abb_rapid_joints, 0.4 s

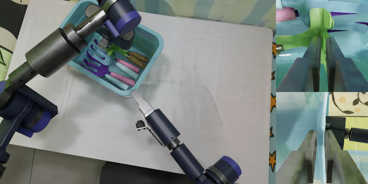R joints 96 -106 -110 -100 2 26 -103, 426 95 178, 77 64 -10, 7 6 100, 8. L joints 19 84 -33 -53 -48 103 158, 638 199 73, 8 14 -99, 49 86 16, 5. Camera 304 56 780, 21 5 -98, 5 -100 -4
T_ROB_R: MoveAbsJ [96.4,-105.5,-110.0,-100.2,2.4,26.2,-102.9], vmax, fine, tool0;
T_ROB_R: g_MoveTo 8.0;
T_ROB_L: MoveAbsJ [18.9,84.4,-33.3,-52.5,-48.2,103.4,157.5], vmax, fine, tool0;
T_ROB_L: g_MoveTo 5.1;

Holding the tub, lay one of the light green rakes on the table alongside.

T_ROB_R: MoveAbsJ [96.4,-105.4,-110.0,-100.1,2.6,25.9,-102.9], vmax, fine, tool0;
T_ROB_R: g_MoveTo 0.0;
T_ROB_L: MoveAbsJ [17.0,84.3,-34.0,-53.3,-49.0,105.8,157.3], vmax, fine, tool0;
T_ROB_L: g_MoveTo 0.0;
